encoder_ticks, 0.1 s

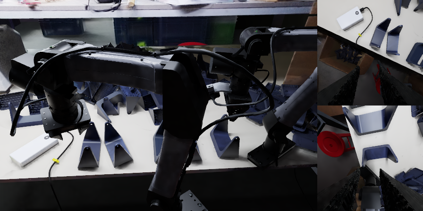R joints 50 66 62 -84 0 1, 107 -97 174, 2 4 -100, 76 -65 -1, 46. L joints 38 81 80 -73 13 42, 251 382 218, 35 -1 -94, -10 -99 -3, 46. Camera -252 432 616, 69 -46 -57, -55 -83 0
2623,2794,2759,1094,2047,2057,46,2484,2969,2958,1222,2197,2526,46

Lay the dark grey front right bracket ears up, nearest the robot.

2619,2789,2772,1077,2053,2057,46,2484,2969,2958,1222,2197,2526,46
